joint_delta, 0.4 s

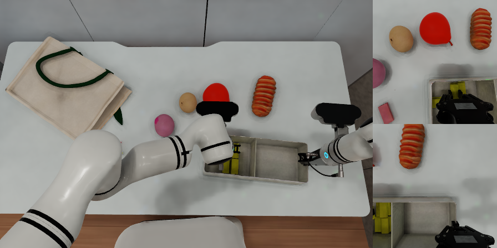R joints 84 71 -52 91 40 9 -54, 267 -343 64, 0 0 -100, -12 -99 0, 2. L joints -84 -127 144 41 -64 -54 -70, 316 -115 40, 17 -19 -97, -13 -98 17, 19. Camera 149 -6 841, 30 1 -96, -1 -100 -1

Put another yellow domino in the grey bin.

R500500500500500500500498 L496484497467494513520481
